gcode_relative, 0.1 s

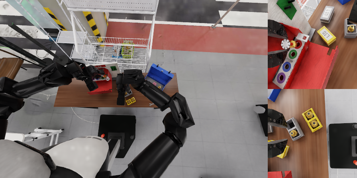R 398 -175 162, 0 1 -100, 3 100 1, 30. L 520 13 223, 30 -18 -94, -44 84 -30, 28. Camera 240 -253 854, 26 0 -97, 2 -100 0

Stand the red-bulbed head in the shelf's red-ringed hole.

T1 G91 G1 X0.0 Y0.0 Z0.0 A0.0 B0.0 C0.0 S31.2
T2 G91 G1 X0.4 Y1.1 Z1.2 A-0.1 B0.0 C0.1 S0.0
